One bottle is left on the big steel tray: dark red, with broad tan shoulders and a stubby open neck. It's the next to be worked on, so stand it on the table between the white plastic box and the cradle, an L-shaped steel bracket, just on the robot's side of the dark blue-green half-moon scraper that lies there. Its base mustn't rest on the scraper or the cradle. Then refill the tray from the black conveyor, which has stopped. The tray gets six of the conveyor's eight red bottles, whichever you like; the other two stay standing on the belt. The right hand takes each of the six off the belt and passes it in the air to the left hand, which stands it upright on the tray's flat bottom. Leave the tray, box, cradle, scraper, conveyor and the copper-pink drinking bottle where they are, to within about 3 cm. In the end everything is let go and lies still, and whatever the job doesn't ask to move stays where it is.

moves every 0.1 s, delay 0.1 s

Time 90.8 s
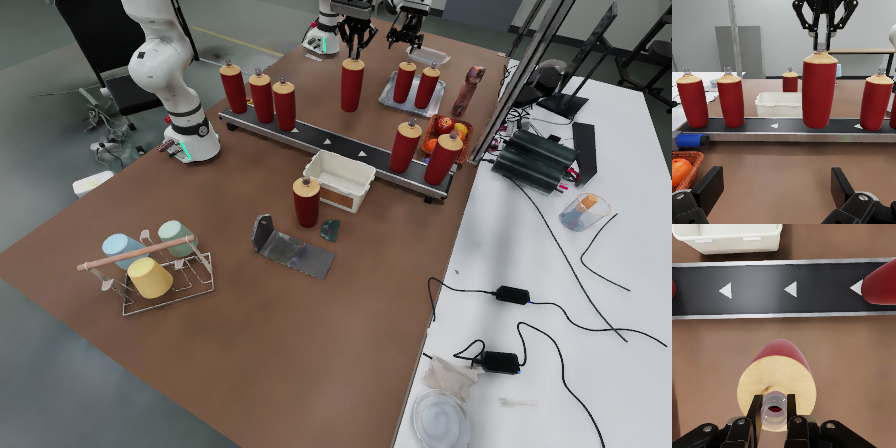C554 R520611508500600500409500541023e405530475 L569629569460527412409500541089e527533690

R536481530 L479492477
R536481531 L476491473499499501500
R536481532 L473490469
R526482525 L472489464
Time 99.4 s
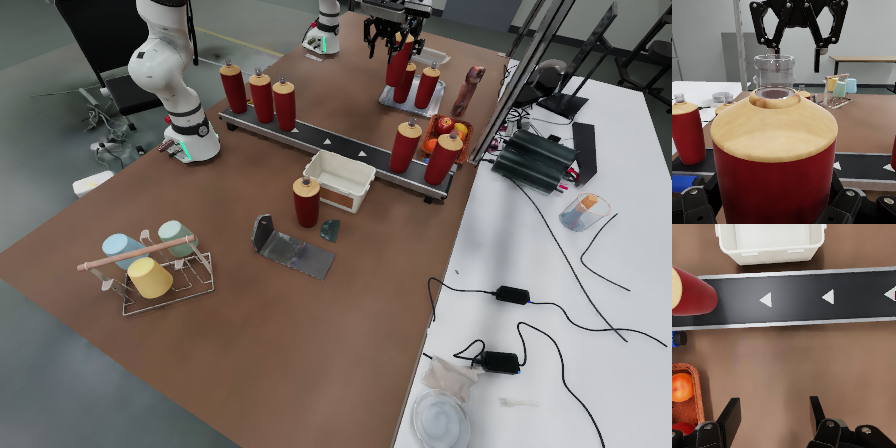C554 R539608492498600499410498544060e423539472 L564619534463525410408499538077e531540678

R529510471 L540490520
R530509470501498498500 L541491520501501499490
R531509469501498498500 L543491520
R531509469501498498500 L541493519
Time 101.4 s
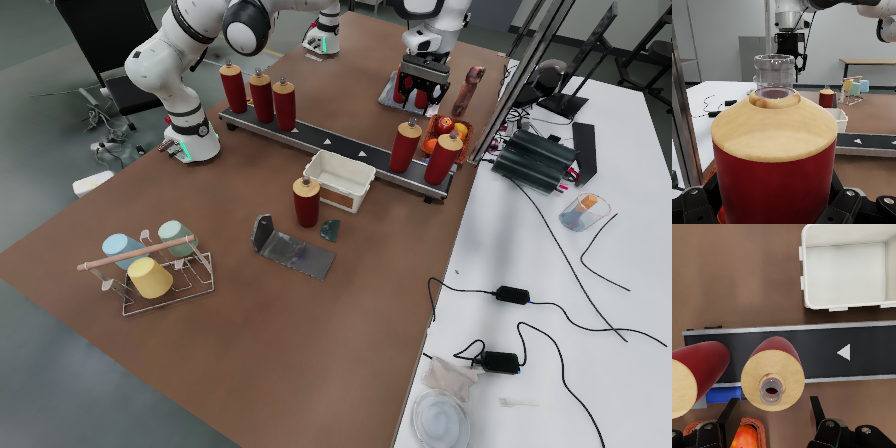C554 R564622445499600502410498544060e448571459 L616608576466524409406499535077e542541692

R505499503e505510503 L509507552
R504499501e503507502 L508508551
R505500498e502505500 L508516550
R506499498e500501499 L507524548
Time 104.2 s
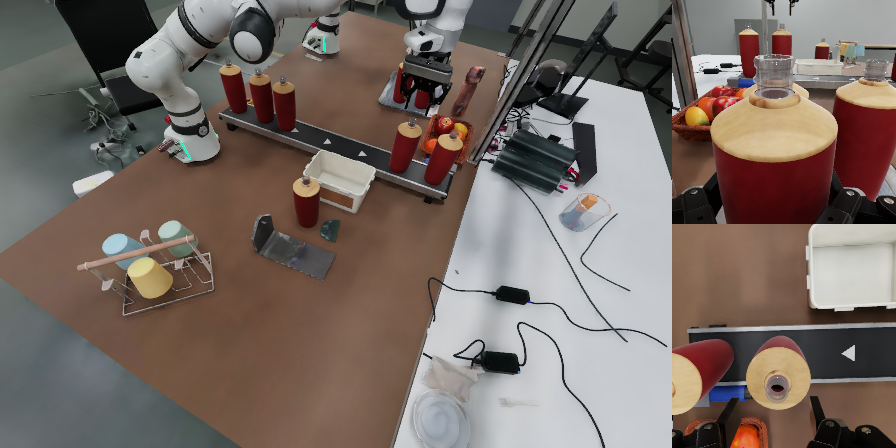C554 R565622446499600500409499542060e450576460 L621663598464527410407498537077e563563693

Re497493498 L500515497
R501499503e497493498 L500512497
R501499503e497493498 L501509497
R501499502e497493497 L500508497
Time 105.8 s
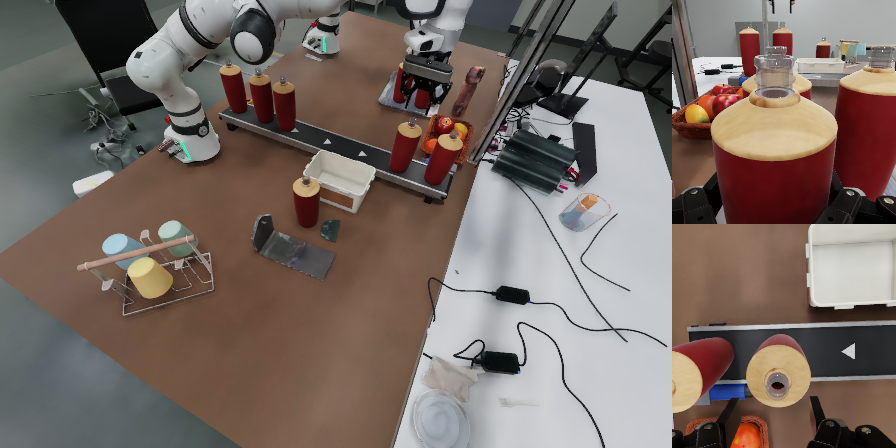C554 R565622446499600501409499542060e450577460 L621666597465525410407500536077e565565693

R499500497e495489497 L500503502
R499500496e495489497 L500503502
R500501497e496489500 L500503502501499500514
R500501497e496489500 L500503502501499500512
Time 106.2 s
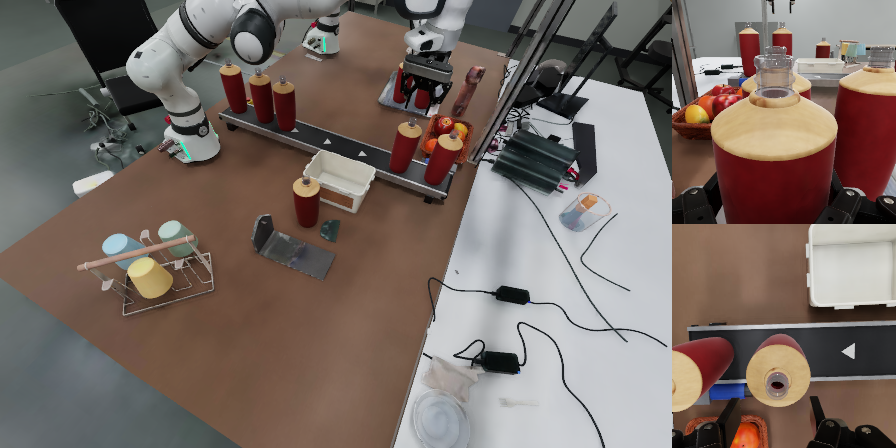C554 R565622446499600501409499542060e450577460 L621666597465525410407500536077e565566693

Re496489500 L500503502501499500512
R500500502e496489500 L499503501501499500507
R501500505e496489501 L498499499
R501500505e496489501 L498496498
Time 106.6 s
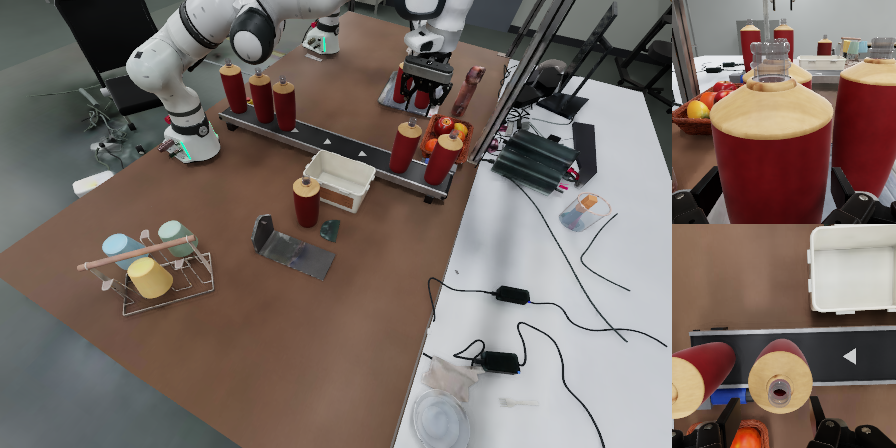C554 R565622445499600500409499542060e450577460 L622669598466526410407500536089e565566694

R501500503e496489500 L498495497
Re496489499 L498495497
Re495489499 L498495498
Re495489498 L498495498
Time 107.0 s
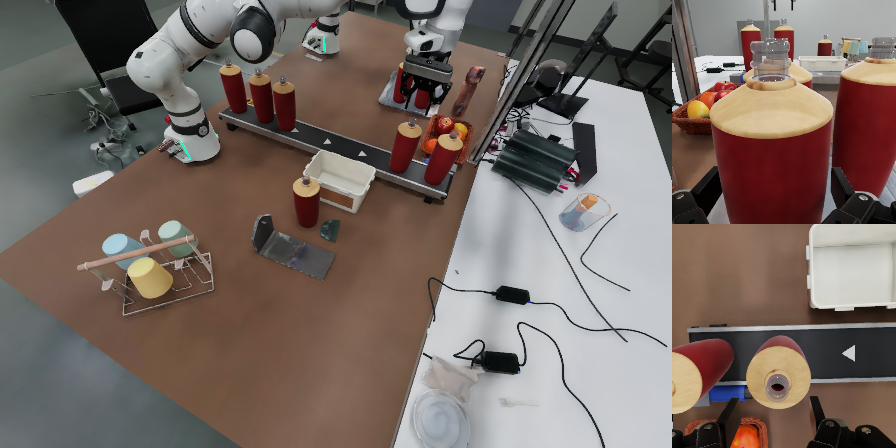C554 R565622446499600500409499542060e450577461 L622668598466526410407500536089e565566693

Re495489499 L498496499
R500509500e490476498 L501489508
R499517500e487469498 L504482517
R498527500e484464498 L505470523
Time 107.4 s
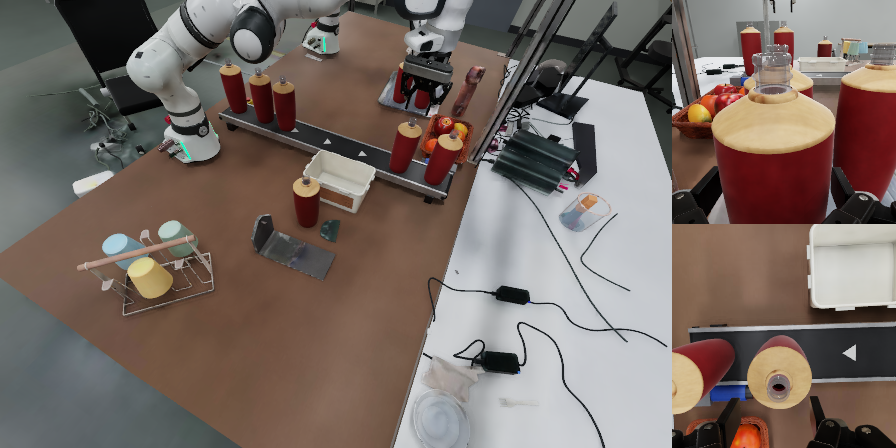C554 R566623446500600500409500542060e450577460 L622666597466526410407501536089e564565694

R493532500 L505460526
R490525501 L501463524
R488513503 L497461518
R488502504 L493460512501503502500
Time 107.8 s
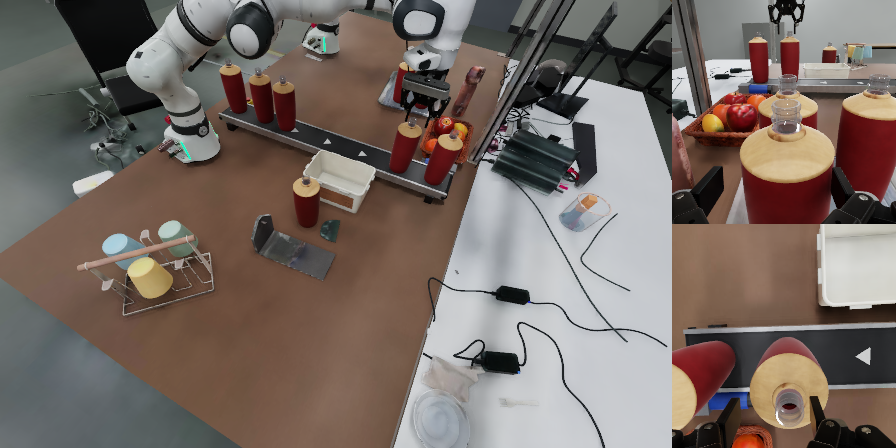C554 R568633445500600501409500542060e449574460 L626656602468526409406501533089e561559696

R490496504 L491467508501503502500
R491495504 L490466506501503502500
R492496503 L489468505501503501500
R493498503 L490469505501503501500
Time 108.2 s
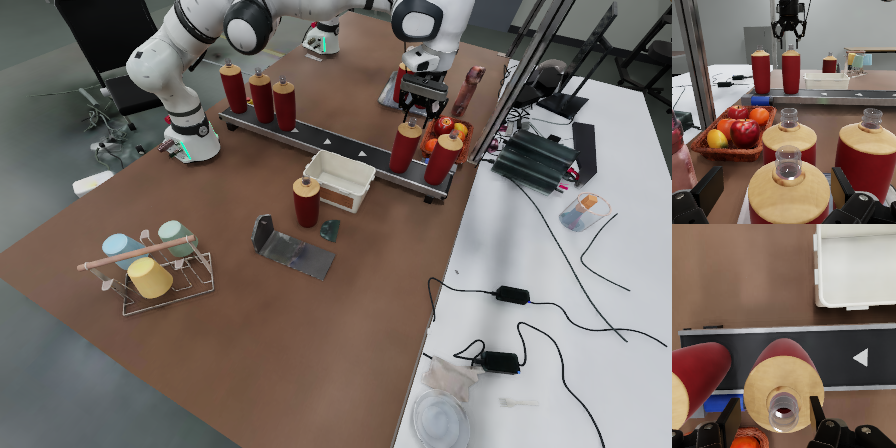C554 R567633445500600501409499542060e448572460 L626644602468525409406501533089e557553697

R491500502 L490477505501503501500
R490505502 L491481505501503501500
R490512501499501503500 L491485505501503502500
R492516501499501503500 L492487505501503502500
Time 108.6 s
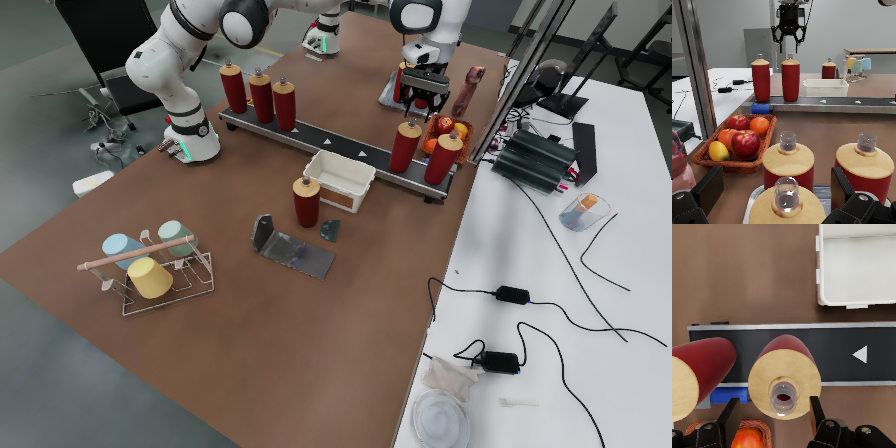C554 R566629446502600501409502541060e446568460 L625636601468525409406501533089e553549698

R495515500 L493489505501503502500
R498509500 L493490505501503501500
R500502499 L493491505501503501500
R502498499 L493491505501503501500
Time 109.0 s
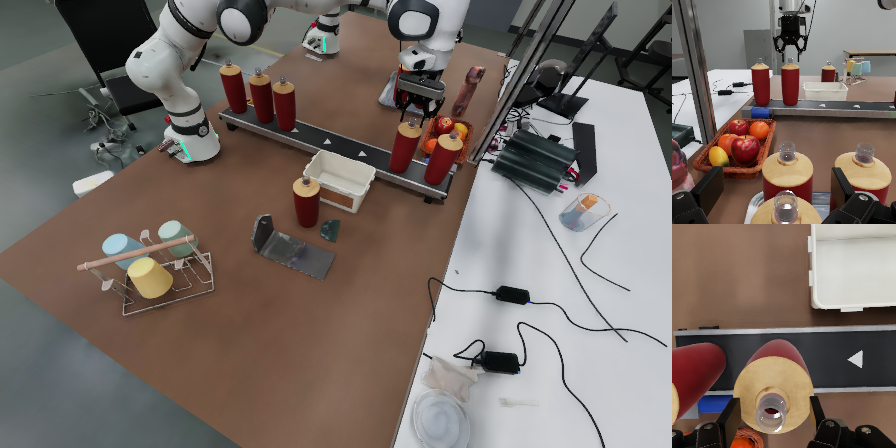C554 R564633446499600500409499542060e446567460 L625632601468525409406501533089e552547698

R503497499 L493491505501503501500
R502497499 L493493505501503501500
R502498499 L494496506501503502500
R502499499 L494499506501503502500
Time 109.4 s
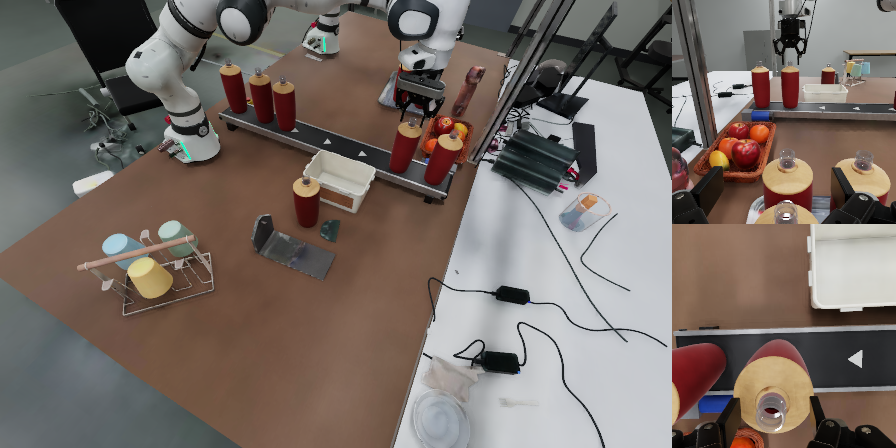C554 R564633446499600500409499542060e445566460 L625629600468525409406501533089e550546698

R502499499 L494500506501503502500
R502500499 L494501506501503501500
R502500499 L495501506501503501500
L496502507502503501500
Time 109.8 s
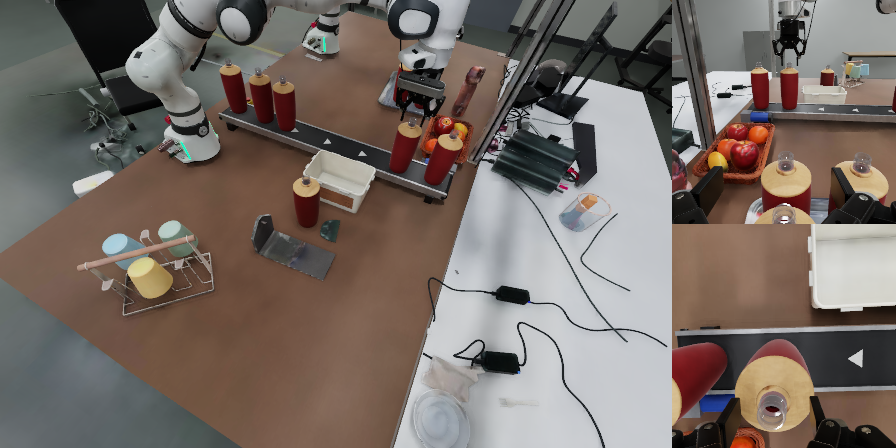C554 R564632446500600500409500542060e445566460 L624629600468525409406501534089e550546698

L498501506
L499500503
R501502500
R501502500
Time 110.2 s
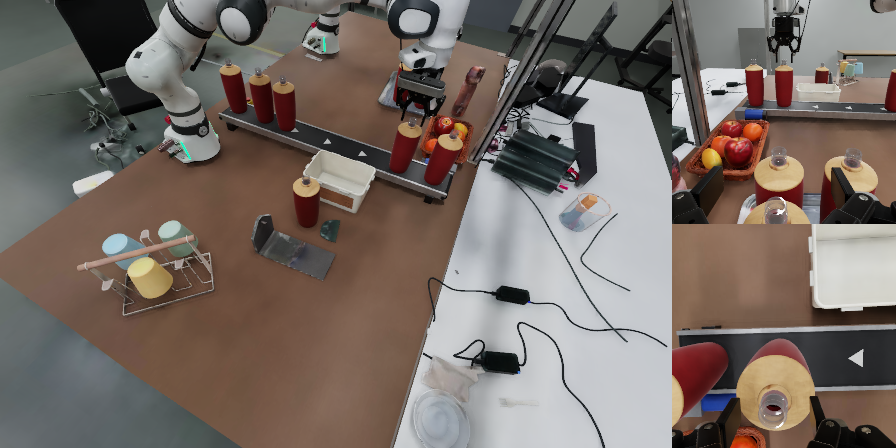C554 R565632446500600500409500542060e445566460 L623629602466526410407499536089e550546699

R501502500
hold
L502500500
L502500500
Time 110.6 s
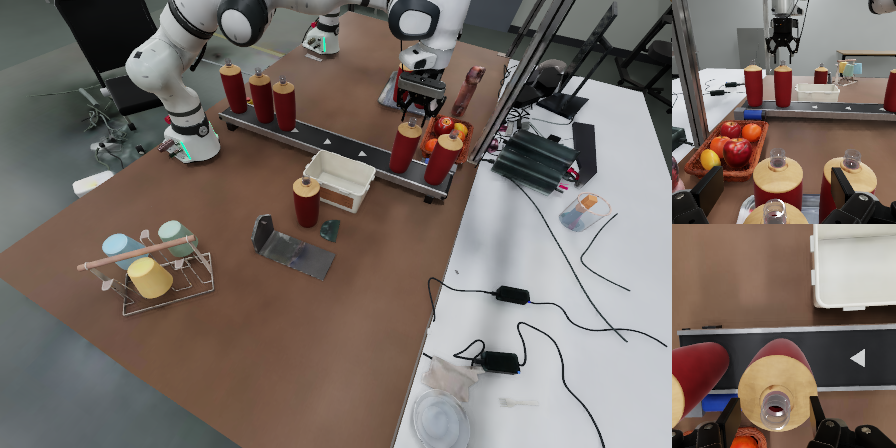C554 R565632446500600500409500542060e446567460 L622629602465526410407499536089e550546699

L502500500
L502500500
L502501500
hold
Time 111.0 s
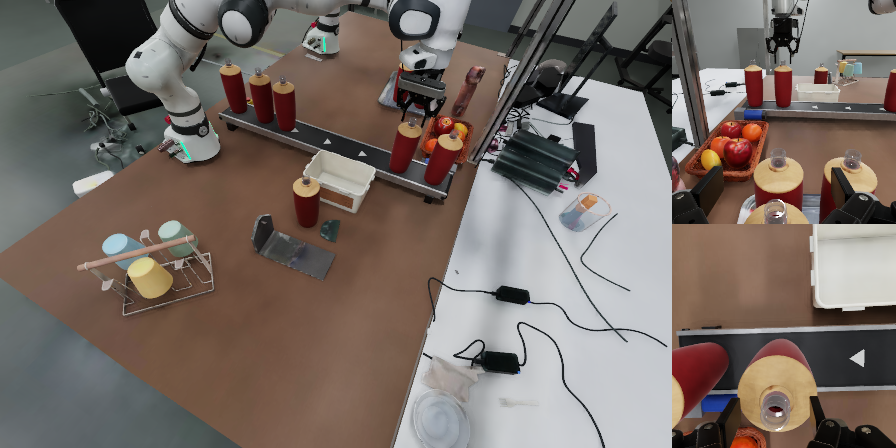C554 R565632446500600500409500542060e446568460 L623629602465526410407499536089e550546699

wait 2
R499500500500500500460
R499500500500500500460
R499500500500500500460
R499500500500500500460
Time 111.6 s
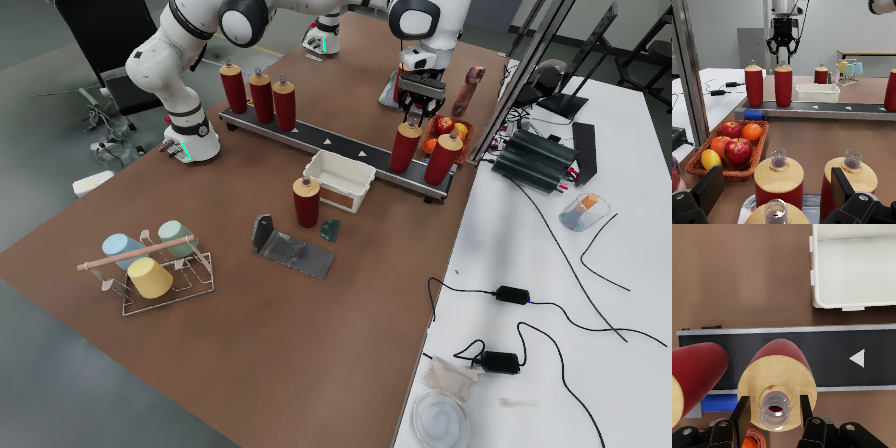C554 R565632446500600500409500542037e446568460 L623629602465526410407499536089e550546699

R499500500500500500472
R499500500500500500477
R499500500500500500477
R499500500500500500477
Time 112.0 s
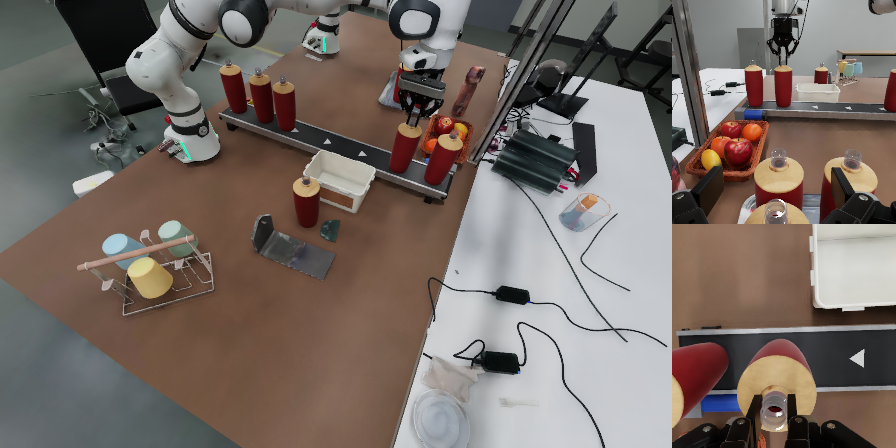C554 R565632446500600500409500542024e446567460 L623629602465526410407499536089e550546699

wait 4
R495491511
R491482522
R490481523
R487472530
R486464532
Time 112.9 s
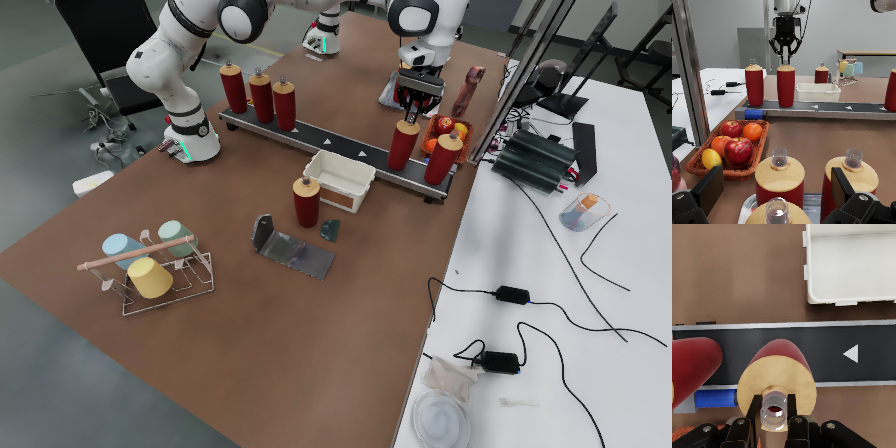C554 R564631450499600500409499542024e445565462 L623629602465526410407499536089e551546699

R485461531
R483461535 L490499492
R480462537 L480499485
R479466537 L473499480
